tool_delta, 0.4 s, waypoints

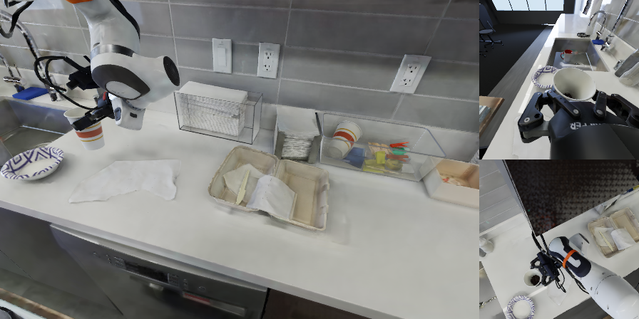R -445 349 609, -86 49 16, 20 3 98, 80. Camera 667, 2 62 78, 100 -3 0

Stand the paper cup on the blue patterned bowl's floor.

R570409638530498479499
